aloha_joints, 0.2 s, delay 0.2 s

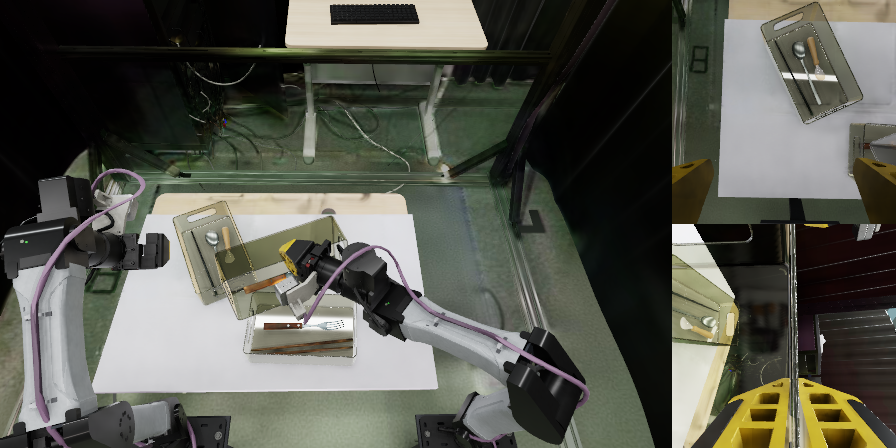R joints 50 85 58 21 -9 -86, 288 76 304, 51 85 -11, 13 6 99, 3. L joints 14 77 98 -83 6 10, 276 361 320, 48 0 -88, 3 -100 2, 94. Camera -103 -1 959, 57 -3 -82, -1 -100 3
[0.240, 1.347, 1.706, -1.443, 0.111, 0.179, 1.00, 0.875, 1.490, 1.007, 0.372, -0.150, -1.508, 0.03]

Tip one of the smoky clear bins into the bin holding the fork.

[0.240, 1.347, 1.706, -1.443, 0.111, 0.179, 1.00, 0.890, 1.525, 0.838, 0.712, -0.128, -1.545, 0.00]
